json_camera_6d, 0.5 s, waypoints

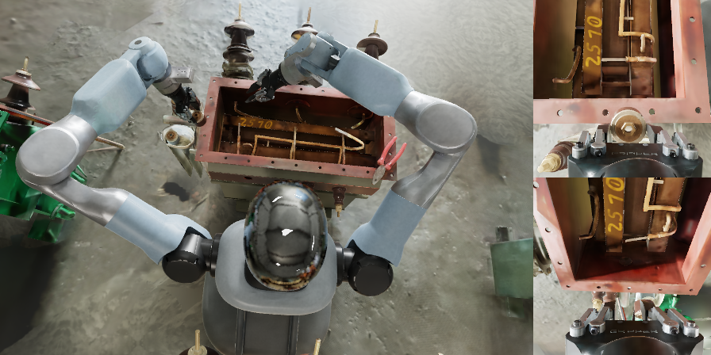R -58 -260 1020, -65 17 74, -9 95 -30, 32. L -237 -208 1086, 23 32 92, -12 95 -30, 49. Camera 1701, 2 -30 -95
{"right": {"position": [-0.058, -0.260, 1.020], "rotation": [0.751, 0.260, 0.607, -0.088, 0.950, -0.299], "gripper": 0.032}, "left": {"position": [-0.237, -0.208, 1.086], "rotation": [0.966, 0.045, -0.253, -0.123, 0.946, -0.301], "gripper": 0.049}}

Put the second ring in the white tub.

{"right": {"position": [-0.053, -0.261, 1.019], "rotation": [0.756, 0.260, 0.600, -0.090, 0.950, -0.298], "gripper": 0.032}, "left": {"position": [-0.265, -0.196, 1.087], "rotation": [0.972, 0.064, -0.225, -0.131, 0.946, -0.297], "gripper": 0.007}}
